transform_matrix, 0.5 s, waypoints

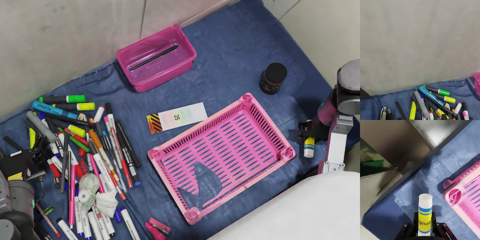R 182 -359 58, -2 -1 -100, 69 73 -2, 20. L 462 206 221, 79 -14 -59, -17 -99 1, 70. Camera 124 51 900, 30 -19 -94, -54 -84 0
right matrix: -0.726 0.687 -0.023 0.182 0.687 0.726 -0.010 -0.359 0.009 -0.023 -1.000 0.058; gripper: 0.020
left matrix: 0.583 -0.168 0.795 0.462 -0.091 -0.986 -0.142 0.206 0.807 0.011 -0.590 0.221; gripper: 0.070

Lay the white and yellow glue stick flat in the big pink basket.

right matrix: -0.496 0.848 0.186 0.221 0.864 0.503 0.010 -0.316 -0.085 0.166 -0.982 0.096; gripper: 0.007
